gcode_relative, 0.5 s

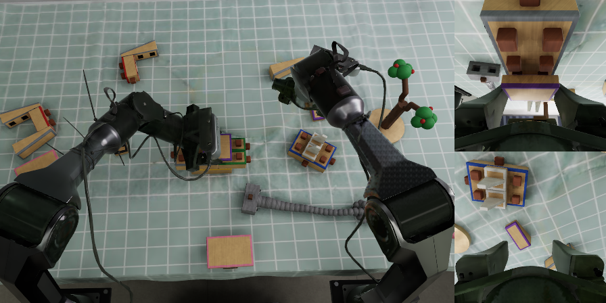R 407 -194 135, 29 -14 -95, 42 91 -1, 56. L 329 4 87, 0 -64 -77, 100 0 0, 63. Camera 3 -12 856, 38 -1 -93, -3 -100 0

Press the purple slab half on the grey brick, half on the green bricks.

T1 G91 G1 X0.0 Y0.0 Z0.0 A0.0 B0.0 C0.0 S56.7
T2 G91 G1 X-5.2 Y-1.0 Z-25.4 A1.8 B0.8 C-0.9 S21.9
